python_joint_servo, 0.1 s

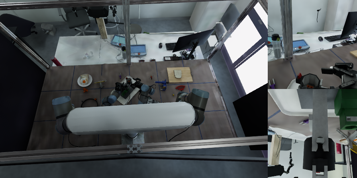R joints 30 -48 93 -206 283 23, 584 -23 212, 65 72 -26, -75 66 -2, 73. L joints -22 -119 -109 -131 -60 -46, 502 46 302, 77 -43 -46, -44 -89 10, 41. Camera -192 -6 1651, 42 -3 -91, -7 -100 0
right.servo_j([0.532, -0.840, 1.625, -3.604, 4.931, 0.404])
right.gripper.move(0.073)
left.servo_j([-0.391, -2.078, -1.895, -2.294, -1.054, -0.794])
left.gripper.move(0.041)

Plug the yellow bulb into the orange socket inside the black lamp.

right.servo_j([0.534, -0.893, 1.761, -3.687, 4.928, 0.405])
right.gripper.move(0.040)
left.gripper.move(0.040)
